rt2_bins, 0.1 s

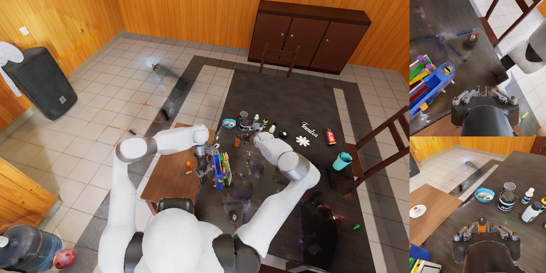R 723 -320 140, 68 22 -70, 30 -95 0, 24. L 383 -77 141, -48 -9 -87, -71 62 32, 17. Camera -119 -62 1162, 63 -1 -77, 1 -100 2

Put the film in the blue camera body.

0 129 128 126 128 128 128 199 128 128 128 128 128 128 205
